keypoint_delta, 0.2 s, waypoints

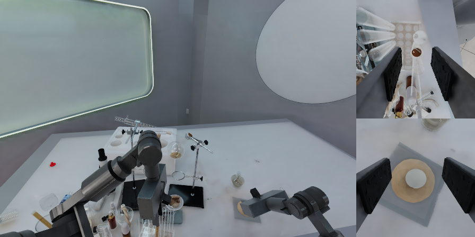R 346 697 552, -5 74 67, 94 -18 28, 55. L -67 591 395, 6 99 -9, -17 -8 -98, 32. Base. Camera 779, 1 44 90, 100 -1 0

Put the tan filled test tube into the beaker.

R500500500504499501496501499 L501508498501501505500501496 B500500500
